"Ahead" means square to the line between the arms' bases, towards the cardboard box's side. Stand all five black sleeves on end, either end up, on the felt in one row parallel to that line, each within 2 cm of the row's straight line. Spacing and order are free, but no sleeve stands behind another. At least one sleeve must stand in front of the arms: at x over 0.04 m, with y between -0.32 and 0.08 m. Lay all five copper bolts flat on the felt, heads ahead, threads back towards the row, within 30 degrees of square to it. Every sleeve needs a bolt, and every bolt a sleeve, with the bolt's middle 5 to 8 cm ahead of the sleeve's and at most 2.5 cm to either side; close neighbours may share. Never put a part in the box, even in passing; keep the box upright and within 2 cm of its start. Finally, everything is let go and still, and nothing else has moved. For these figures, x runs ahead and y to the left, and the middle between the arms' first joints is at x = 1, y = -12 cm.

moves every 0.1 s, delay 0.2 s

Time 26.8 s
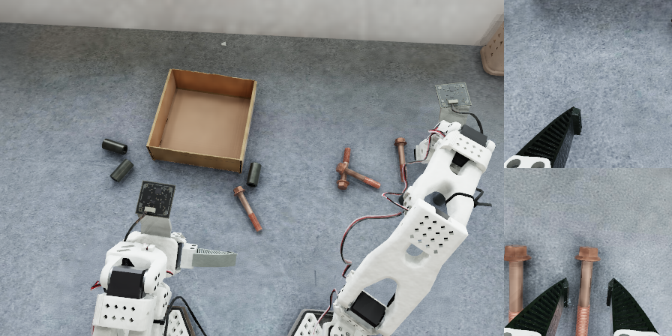C566 R579634317524592531597475498021 L477634284506586550599501486114

R450493490486454495500
R450492485486451495500
R454493483486453496500
R459495482488456497500
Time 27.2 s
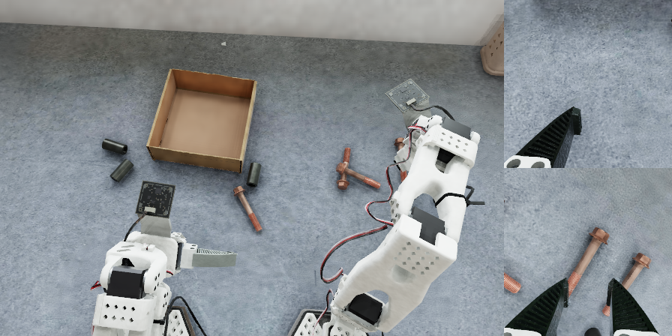C566 R564630314516595526582472551021 L477634284506586550599501486114

R472500486492469498500
R483506491495481499500
R492504496497491500500
R496500500499497500500
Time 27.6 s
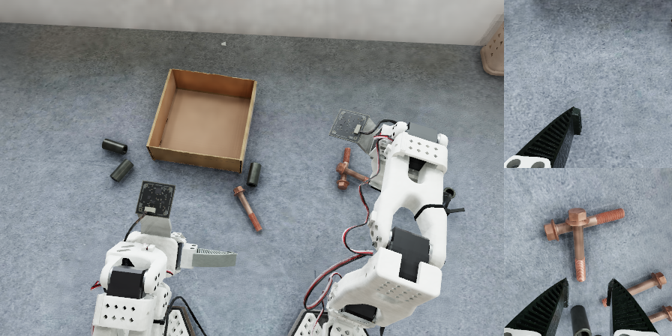C566 R550630307508598517541482589021 L477634284506586550599501486114

R498499502
R497500501
R497500501
R497500501
hold
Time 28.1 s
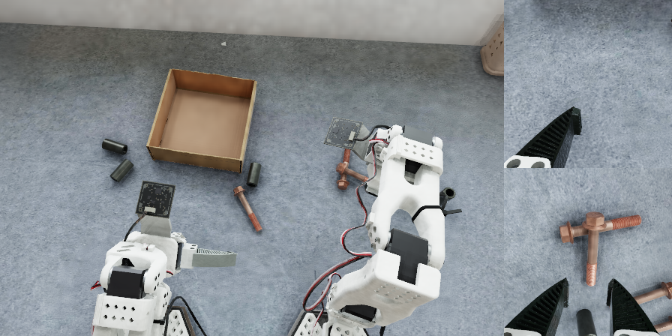C566 R549630307508598516539482590021 L477634284506586550599501486114

hold
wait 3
R499507501
R498513502500499500500
R499519503
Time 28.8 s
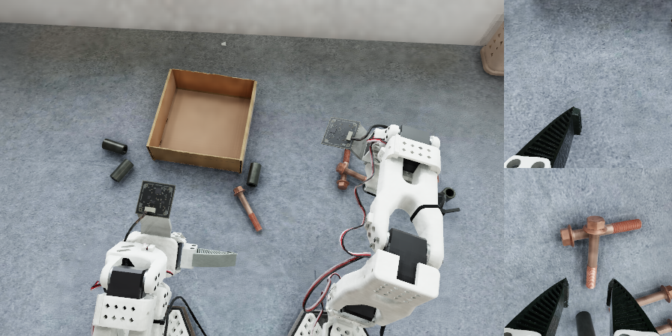C566 R548630307508598516538482591021 L477634284506586550599501486114

R499522503
R500518502
R500512501
R502506502500500500478
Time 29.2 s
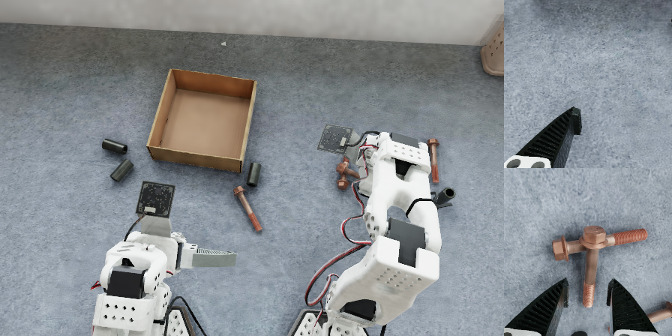C566 R548638309508598517537481591021 L477634284506586550599501486114

R503502503500501500478
R502501503500501500487
R501501501500501500491
R501501500500501500491
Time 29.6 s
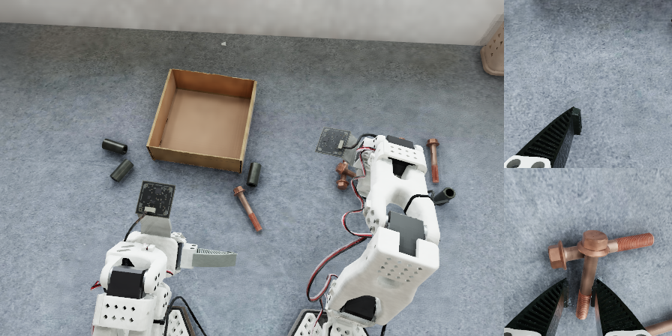C566 R548639310508598517537481591009 L477634284506586550599501486114

R501501499499501500491
hold
hold
hold
hold
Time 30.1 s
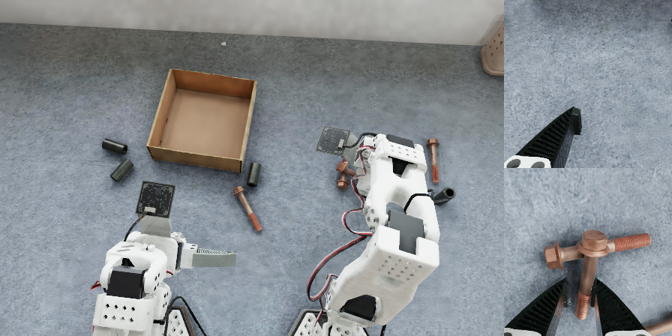C566 R548639310508598517537481591009 L477634284506586550599501486114

R498488499499504501491
R496475499499508502491
R489472506499523505491
R483476512497536506491
R479486512495539506491
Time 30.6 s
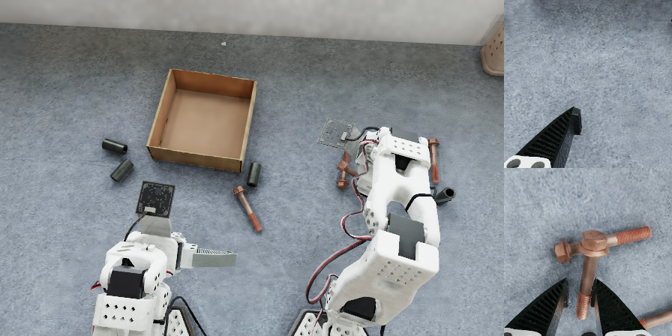C566 R546633309505599511556488582009 L477634284506586550599501486114

R478494510494541504491
R477502509494541502491
R476506508494540500491
R479515505494532499491
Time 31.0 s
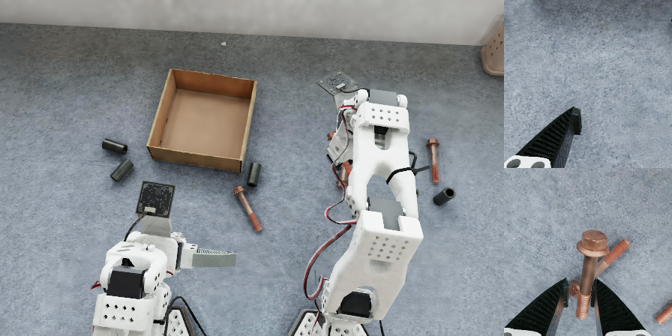C566 R539631312502600501591498541009 L477634284506586550599501486114

R483521505497524498491
R491520502498513499491
R497516503
R498507503502499500514
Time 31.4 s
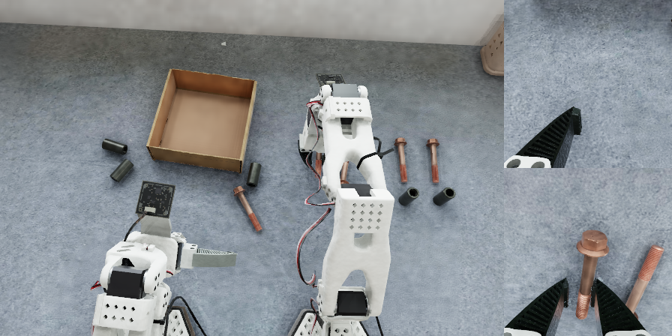C566 R532638313501599489600499498009 L477634284506586550599501486114

R497501502502499500514
R498499502502499500512
hold
hold
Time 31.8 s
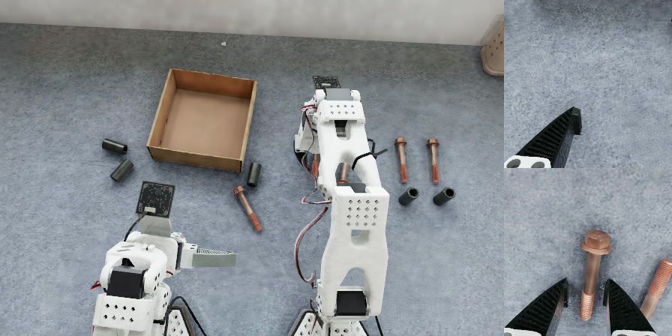C566 R531640315501600493600499497020 L477634284506586550599501486114

hold
hold
R497490499501498500500
R495480498
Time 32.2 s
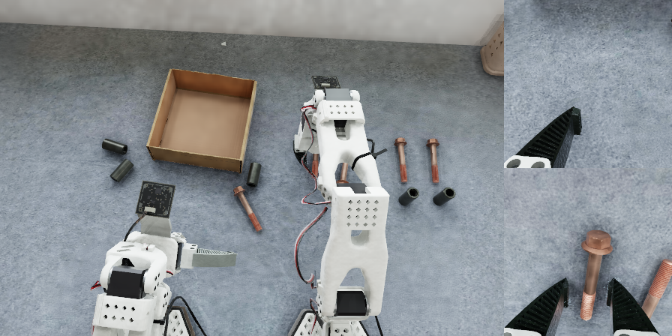C566 R531640315501600493600499497021 L477634284506586550599501486114

R482480494503492500500
R471486489505487500500
R460490480507480501500
R455490473509476502500
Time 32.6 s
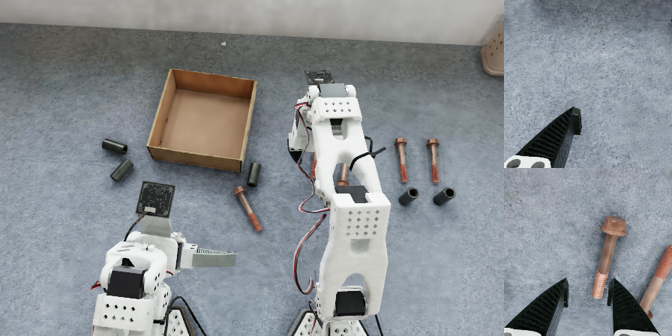C566 R526635313501600495600499505021 L477634284506586550599501486114

R457490468509476503500
R463490466508477504500
R476497475505484503500
R486503485503490502500
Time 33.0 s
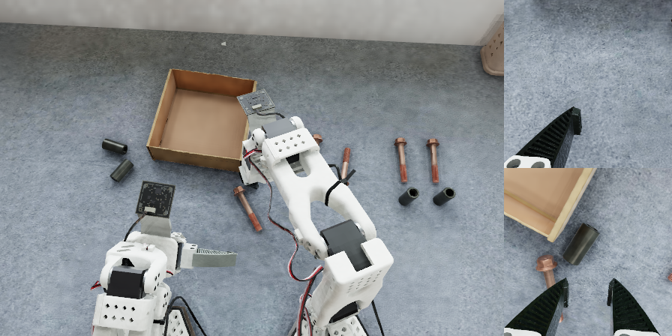C566 R508631302497600507593500537021 L477634284506586550599501486114

R494503494502496501500
R497499498
hold
R499498501
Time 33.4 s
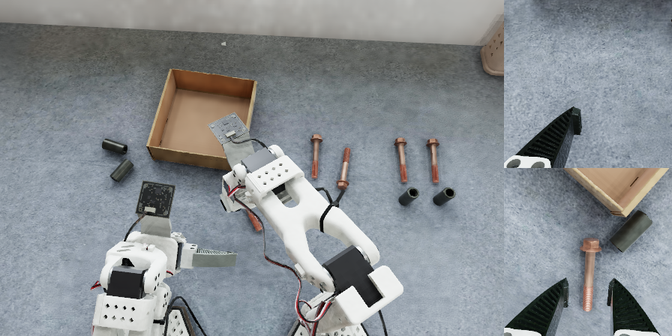C566 R503631297494599510588500548021 L477634284506586550599501486114

hold
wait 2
R499506499
R498513498500498500500
R499518498
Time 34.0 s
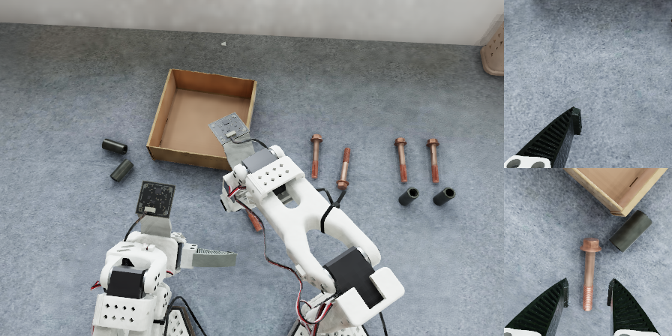C566 R503631297494599511588500548021 L477634284506586550599501486114

R500521498
R501518498
R501513498
R503507500500501500478
